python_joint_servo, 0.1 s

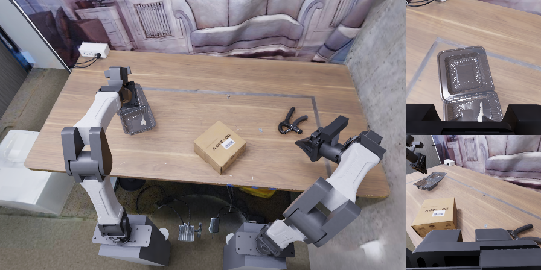R joints -43 89 74 -67 -68 -80, 303 -343 195, 68 63 -38, 68 -73 -1, 0. L joints 5 111 90 -29 -7 -11, 485 300 113, 62 17 -76, 29 -96 3, 34. Camera -108 -33 904, 51 2 -86, 6 -100 1
right.servo_j([-0.756, 1.545, 1.287, -1.166, -1.178, -1.397])
right.gripper.move(0.000)
left.servo_j([0.081, 1.940, 1.568, -0.508, -0.118, -0.186])
left.gripper.move(0.034)

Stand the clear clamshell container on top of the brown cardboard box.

left.servo_j([0.144, 1.763, 1.250, -0.269, -0.090, -0.267])
left.gripper.move(0.044)
